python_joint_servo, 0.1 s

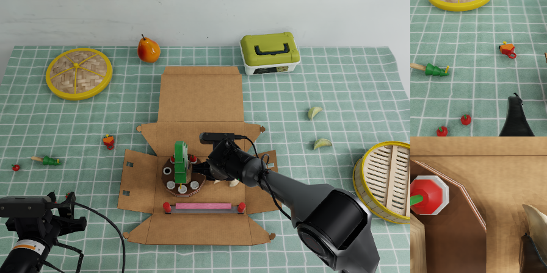R joints 42 114 -76 -11 48 50, 325 -46 29, 21 0 -98, -1 -100 -1, 24. L joints 1 24 -25 -1 35 2, 200 298 204, 85 0 -52, 0 -100 0, 35. Camera 0 -3 851, 47 0 -88, 0 -100 0
right.servo_j([0.731, 1.985, -1.333, -0.197, 0.839, 0.870])
right.gripper.move(0.024)
left.servo_j([0.018, 0.420, -0.436, -0.026, 0.614, 0.033])
left.gripper.move(0.035)

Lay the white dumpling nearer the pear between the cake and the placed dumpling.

right.servo_j([0.731, 2.003, -1.327, -0.198, 0.824, 0.867])
right.gripper.move(0.019)
left.gripper.move(0.036)
